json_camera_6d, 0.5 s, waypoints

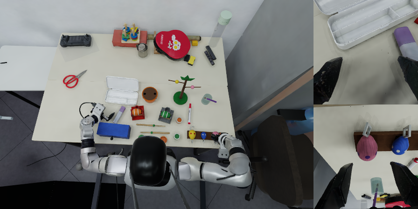R 332 172 924, 1 0 100, -100 -6 1, 57. L -296 31 1024, 44 -43 79, 81 57 -14, 83. Camera 1004, 0 -35 -94
{"right": {"position": [0.332, 0.172, 0.924], "rotation": [-0.056, 0.998, -0.004, -0.998, -0.056, 0.012], "gripper": 0.057}, "left": {"position": [-0.296, 0.031, 1.024], "rotation": [0.385, -0.702, -0.599, 0.811, 0.567, -0.143], "gripper": 0.083}}

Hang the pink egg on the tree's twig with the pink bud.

{"right": {"position": [0.337, 0.176, 0.924], "rotation": [-0.070, 0.997, -0.022, -0.997, -0.069, 0.027], "gripper": 0.058}, "left": {"position": [-0.296, 0.031, 1.024], "rotation": [0.385, -0.702, -0.600, 0.811, 0.567, -0.143], "gripper": 0.083}}
